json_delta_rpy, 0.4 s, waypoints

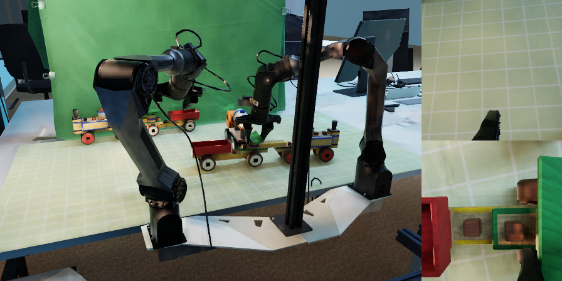R 255 -60 101, 26 -3 -96, -17 -99 -2, 43. L 279 208 237, 74 6 -67, -4 -99 -13, 72. Camera -689 424 499, 88 -31 -36, -33 -94 0

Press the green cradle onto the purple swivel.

{"right": {"position": {"x": 1.1, "y": 2.1, "z": 0.4}, "rotation": {"roll": 0.2, "pitch": -0.2, "yaw": 0.0}, "grip": 0.32}, "left": {"position": {"x": -0.1, "y": 0.0, "z": 0.0}}}
